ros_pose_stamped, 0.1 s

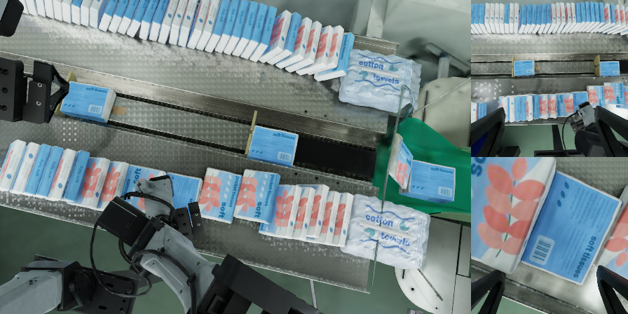R 168 133 97, 30 12 -95, 44 -90 2, 98. L 273 290 470, 50 0 -87, 0 -100 0, 98. Camera 119 -24 901, 26 6 -96, 23 -97 0
right_pose: {position: {x: 0.1681, y: 0.1329, z: 0.0972}, orientation: {x: -0.961, y: -0.222, z: -0.161, w: 0.027}}
right_gripper: {position: 0.0982}
left_pose: {position: {x: 0.2733, y: 0.2905, z: 0.4695}, orientation: {x: -0.967, y: 0.000, z: -0.257, w: 0.002}}
left_gripper: {position: 0.0982}

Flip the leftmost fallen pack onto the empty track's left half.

right_pose: {position: {x: 0.1897, y: 0.1284, z: 0.1051}, orientation: {x: -0.958, y: -0.229, z: -0.168, w: 0.041}}
